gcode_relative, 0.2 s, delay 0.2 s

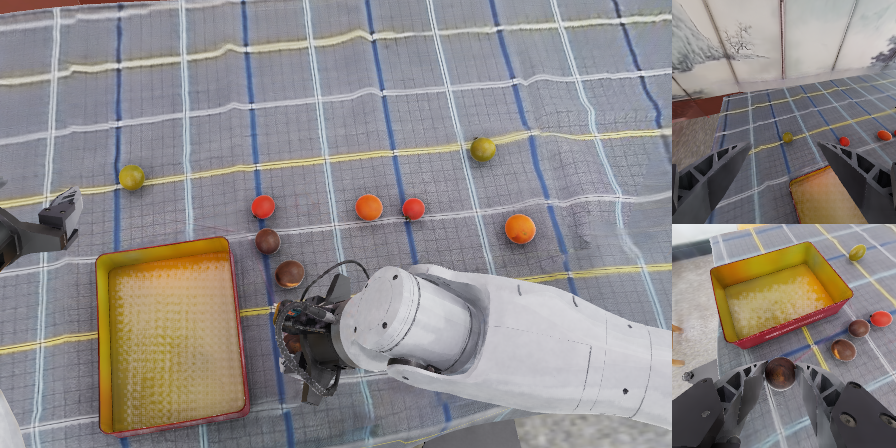R 288 41 83, 19 50 -84, 93 -38 -2, 36. L 460 301 239, 78 -21 -59, -27 -96 -1, 79. Camera 89 15 901, 40 -5 -92, -13 -99 0

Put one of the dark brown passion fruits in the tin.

T1 G91 G1 X-1.3 Y43.5 Z-4.0 A0.2 B0.0 C6.3 S32.0
